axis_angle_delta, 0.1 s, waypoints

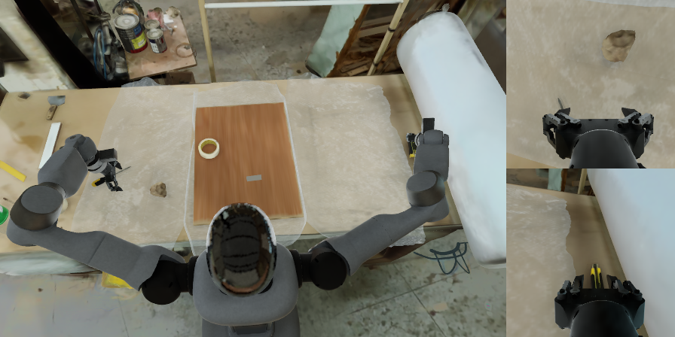R 603 -815 108, 61 -34 -72, -22 -94 26, 46. L 467 519 83, 12 -9 -99, -98 -14 -11, 102. Camera -144 -11 1209, 49 -3 -87, -6 -100 0

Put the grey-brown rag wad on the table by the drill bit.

right position: 0.0 0.0 0.1; rotation: 0.75 -0.61 0.25 0.4; gripper: 4.5
left position: -1.3 -9.8 1.2; rotation: 0.15 0.00 -0.99 27.9; gripper: 10.2
